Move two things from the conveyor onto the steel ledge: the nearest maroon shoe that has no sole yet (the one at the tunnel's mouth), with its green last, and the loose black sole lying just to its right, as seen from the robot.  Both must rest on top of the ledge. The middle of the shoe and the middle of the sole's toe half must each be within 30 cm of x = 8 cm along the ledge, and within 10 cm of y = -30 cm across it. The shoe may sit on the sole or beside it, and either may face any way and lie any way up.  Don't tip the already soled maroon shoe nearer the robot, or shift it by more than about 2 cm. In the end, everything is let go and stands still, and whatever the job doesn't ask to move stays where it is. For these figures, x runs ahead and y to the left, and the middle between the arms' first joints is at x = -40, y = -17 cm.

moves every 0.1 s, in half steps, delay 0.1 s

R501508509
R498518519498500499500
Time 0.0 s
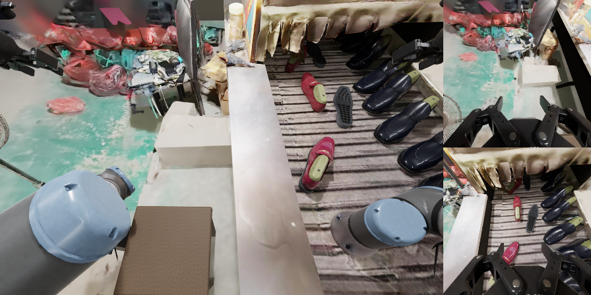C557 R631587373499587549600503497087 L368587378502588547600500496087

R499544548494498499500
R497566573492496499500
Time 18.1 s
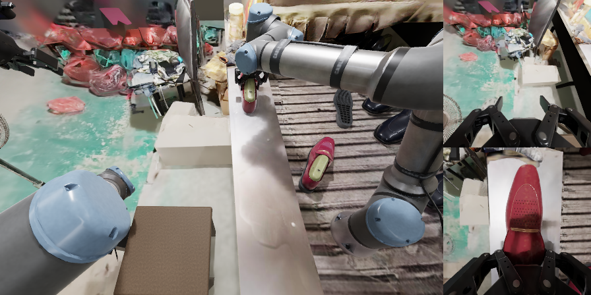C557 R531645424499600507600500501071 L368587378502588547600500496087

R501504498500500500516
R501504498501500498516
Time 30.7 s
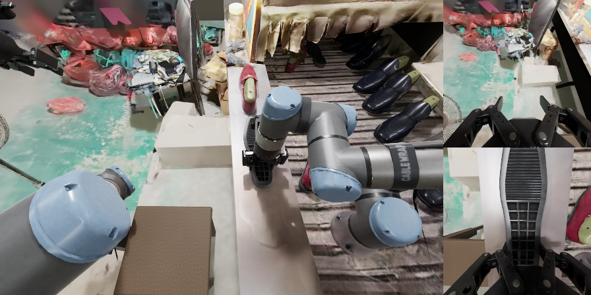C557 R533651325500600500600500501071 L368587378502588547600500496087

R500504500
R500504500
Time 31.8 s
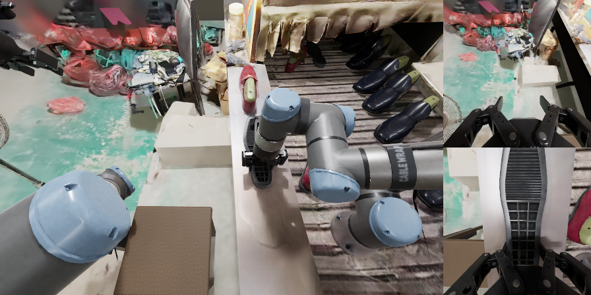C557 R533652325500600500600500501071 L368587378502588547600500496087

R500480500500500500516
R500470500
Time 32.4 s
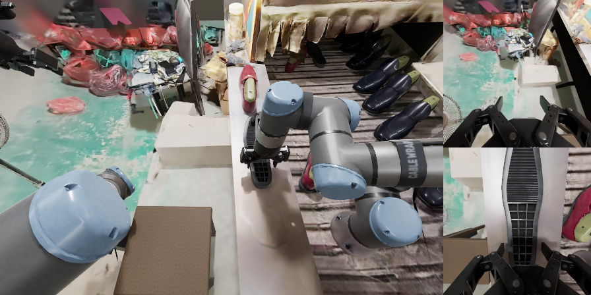C557 R533646325500600500600500501086 L368587378502588547600500496087

R500382500
R500400500
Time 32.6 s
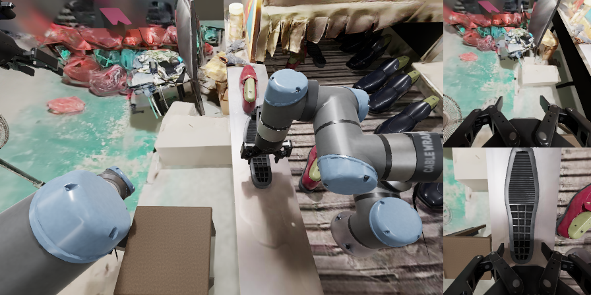C557 R533639325500600500600500501086 L368587378502588547600500496087

R502432501
R502458501
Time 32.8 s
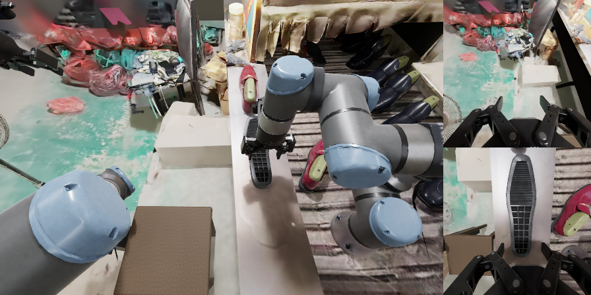C557 R533632325500600500600500501086 L368587378502588547600500496087

R502476501
R500486500
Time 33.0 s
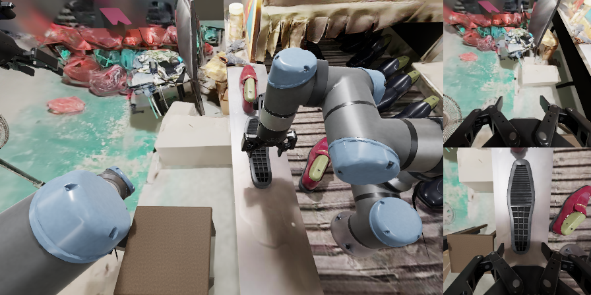C557 R533630325500600500600500501086 L368587378502588547600500496087

R500492500
R500494500
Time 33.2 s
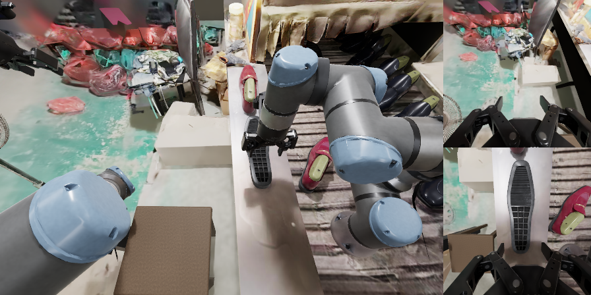C557 R533629325500600500600500501086 L368587378502588547600500496087

hold
hold
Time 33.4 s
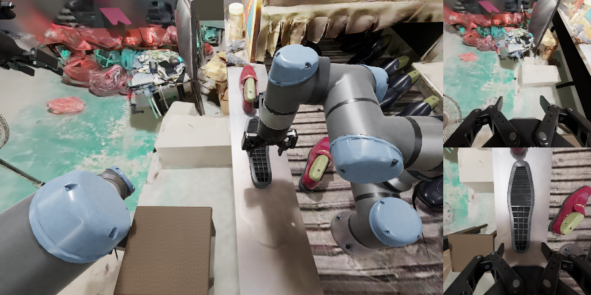C557 R533629325500600500600500501086 L368587378502588547600500496087

hold
hold
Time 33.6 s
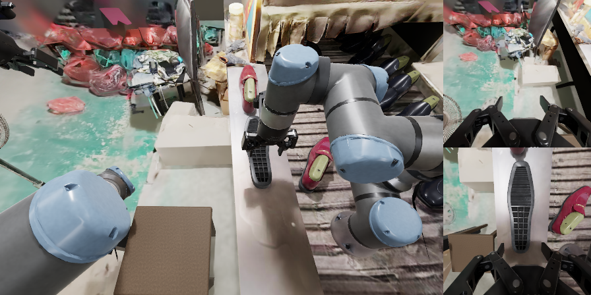C557 R533628325500600500600500501086 L368587378502588547600500496087

hold
hold
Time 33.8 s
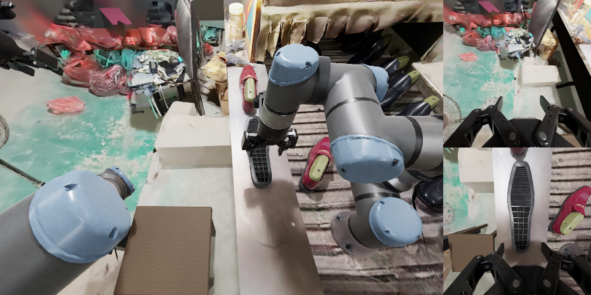C557 R533628325500600500600500501086 L368587378502588547600500496087

hold
hold
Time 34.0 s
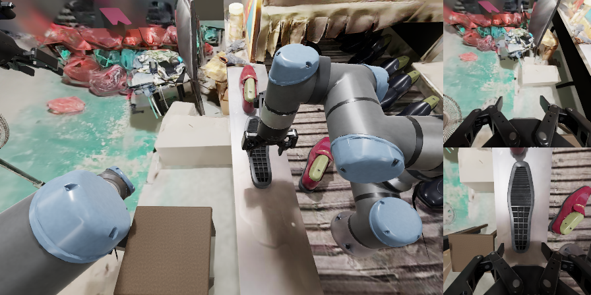C557 R533628325500600500600500501086 L368587378502588547600500496087

hold
hold
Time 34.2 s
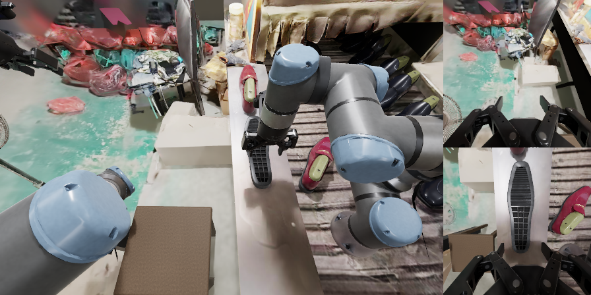C557 R533628325500600500600500501086 L368587378502588547600500496087

hold
hold
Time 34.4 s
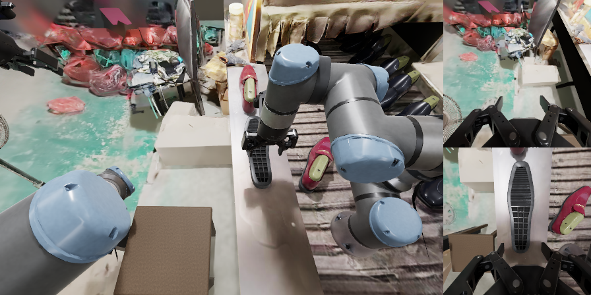C557 R533628325500600500600500501086 L368587378502588547600500496087

done
